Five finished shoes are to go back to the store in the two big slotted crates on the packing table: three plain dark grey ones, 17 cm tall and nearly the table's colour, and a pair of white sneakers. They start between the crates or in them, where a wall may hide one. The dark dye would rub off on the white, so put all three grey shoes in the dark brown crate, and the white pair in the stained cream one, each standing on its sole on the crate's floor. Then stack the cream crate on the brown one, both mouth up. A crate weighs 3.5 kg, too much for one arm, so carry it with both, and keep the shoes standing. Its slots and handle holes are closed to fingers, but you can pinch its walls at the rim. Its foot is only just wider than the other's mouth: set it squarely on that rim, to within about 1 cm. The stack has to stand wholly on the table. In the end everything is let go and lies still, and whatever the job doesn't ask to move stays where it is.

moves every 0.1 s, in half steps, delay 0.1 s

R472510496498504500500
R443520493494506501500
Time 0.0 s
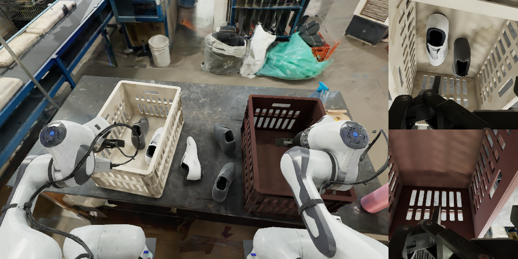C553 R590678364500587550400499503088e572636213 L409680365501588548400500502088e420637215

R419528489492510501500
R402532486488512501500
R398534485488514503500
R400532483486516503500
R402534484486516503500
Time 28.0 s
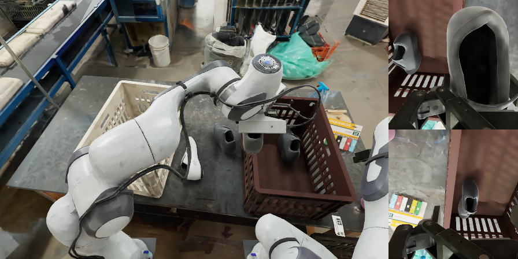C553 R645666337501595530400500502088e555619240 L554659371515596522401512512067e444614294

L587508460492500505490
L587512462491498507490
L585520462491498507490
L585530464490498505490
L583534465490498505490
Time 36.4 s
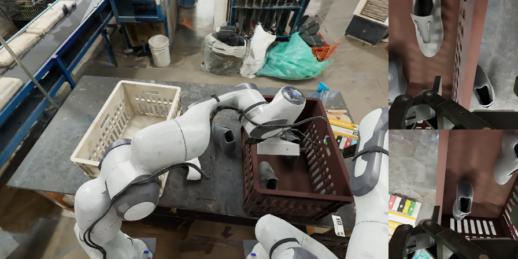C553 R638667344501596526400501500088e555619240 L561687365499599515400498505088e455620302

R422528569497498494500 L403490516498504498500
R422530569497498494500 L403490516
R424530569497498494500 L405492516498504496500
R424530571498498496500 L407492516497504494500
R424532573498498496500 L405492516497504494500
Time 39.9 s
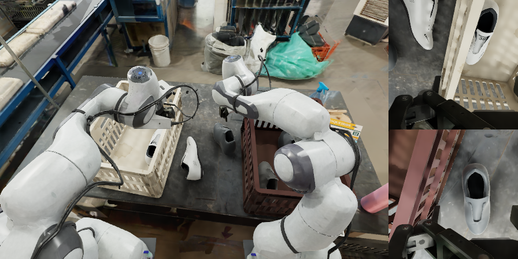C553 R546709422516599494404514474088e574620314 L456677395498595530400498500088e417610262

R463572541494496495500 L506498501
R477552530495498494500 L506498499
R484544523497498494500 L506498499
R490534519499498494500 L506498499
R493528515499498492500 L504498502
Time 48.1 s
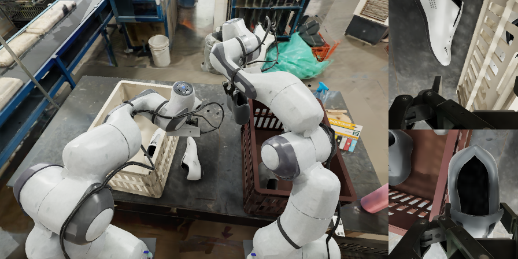C553 R551676429521597487403519487063e570627325 L479704401490597523400490499088e428610285

R571446458495498512490 L548586540499500510500
R578452451495498510490 L547590538499502510500
R582458445495500510490 L545592536499502510500
R577464441497498508490 L543592536499502510500
R575468441499498508490 L541596537499502510500
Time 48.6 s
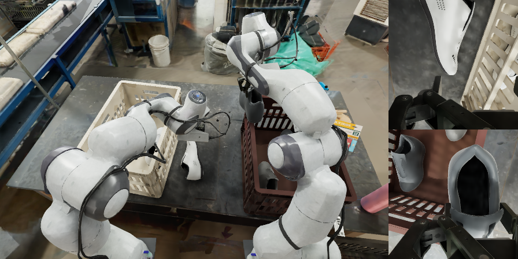C553 R567672427519597485402517491063e575625323 L486718404485597520401485498088e434612298

R574470445501498508490 L541598537499502510500
R572470448501498508490 L541596535499502510500
R572472450501498508490 L537600535499502510500
R572474452501498510490 L531602535499502510500
R570476454501498510490 L527600536499500508500
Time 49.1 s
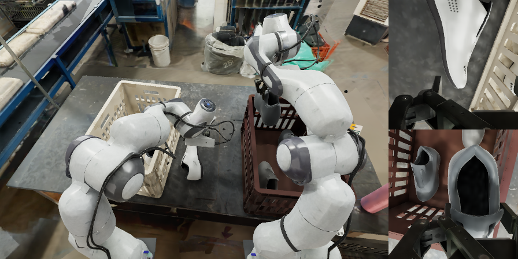C553 R585672422518597483402518494063e579621317 L491734406479596517402479498088e440618309

R566490454503498510490 L521574532501502506500
R560504457503498510490 L515548531
R552514457503498510490 L508524527504504504500
R533532461503500510490 L506510522504504504500
R517546464503500510490 L504506520506504503500
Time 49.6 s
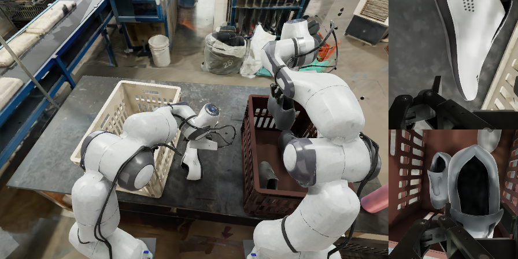C553 R602677419517597482402517498063e582619313 L493744408477596514403477498088e444623317

R503550468503498510490 L503508516504504504500
R491530471503496510490 L503512512
R484520473503498510490 L505512510
R480508476505498510490 L505512508
R478502480505500508490 L503508506
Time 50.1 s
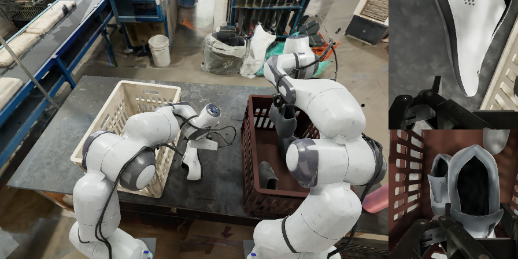C553 R606690417516597481401517499063e583618311 L494745410476596517403476499088e445623317

R478500480505500508490
R478494482505500508490
R480490482505500508490 L498496498
R481486484507502507490 L498496498
R481484484507502507490 L498496496
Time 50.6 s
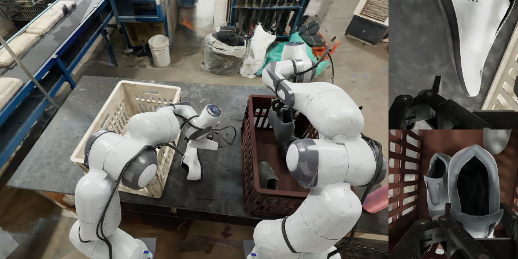C553 R606696416516597481401516499063e583618311 L494746411476596517403476499088e446624318

R481484484505502508490 L498496496
R481482484505502508490 L498496496
R481476484505502508490 L498496496
R481470486505500508490 L498496496
R479466488505500508490 L498496496
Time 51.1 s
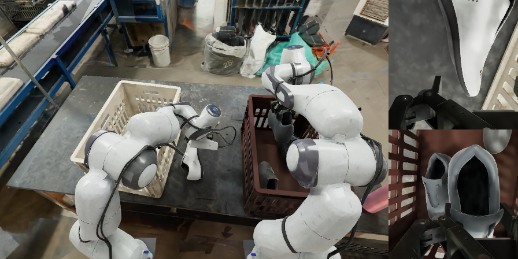C553 R606700416516597481401517500063e583618311 L494746411476596517403476499088e446624318

R479464488505500508490 L498496496
R479464488505500508490 L498496496
R483468487505500506490 L498496496
R489476487 L498496496
R495488488 L498498496
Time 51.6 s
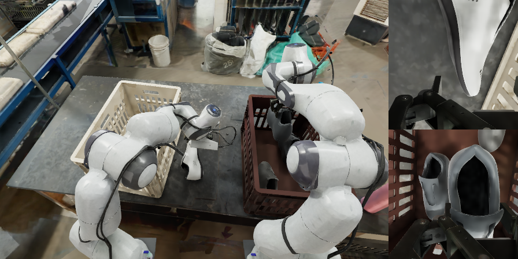C553 R604696416514598483401514502063e582617309 L494745411476596517403476499088e446624318

R499500492 L498498496
R502508498 L497500494
R502508502 L497502494
R500506504 L497502494
R501502508 L498500496
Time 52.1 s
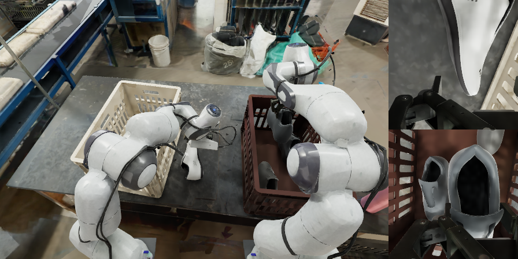C553 R604695413513598483401514501063e582616306 L494745411476596517403476499088e446624318

R499502508
R499502508
R499502508
R499502508
R499500508
R499500508
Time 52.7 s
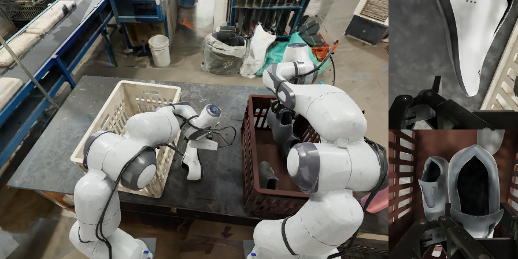C553 R604695413513598483401514501063e582616307 L494745410476596517403476499088e445624318

R499498506
R498498504
hold
hold
hold
